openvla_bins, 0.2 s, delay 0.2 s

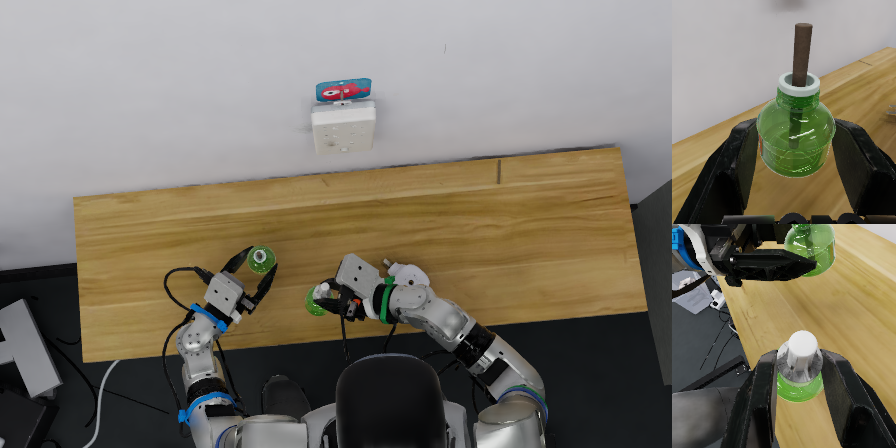R -20 111 1388, -85 -5 52, 33 -82 47, 27. L -121 59 1400, 58 -75 31, 81 57 -14, 45. Camera 1481, 0 -22 -97

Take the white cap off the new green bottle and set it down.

134 115 116 106 112 136 0 135 129 130 126 128 127 0
